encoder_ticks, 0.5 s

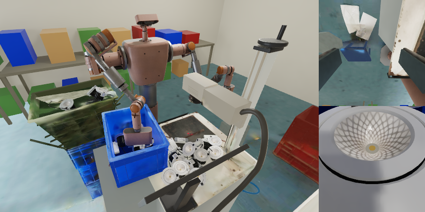R joints 20 92 -64 -80 -48 -37 74, 536 -297 84, 9 -3 -100, 39 92 1, 57. L joints -120 -86 102 -111 -14 140 -21, 449 415 127, -2 1 -100, 2 -100 -1, 78. Camera 1096 -474 797, -73 39 -56, 47 88 0
2279,3100,1321,1141,1506,1626,2885,57,686,1069,3209,786,1888,3639,1811,78

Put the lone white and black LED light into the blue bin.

2279,3101,1321,1143,1506,1621,2885,78,686,1069,3209,786,1888,3639,1811,78
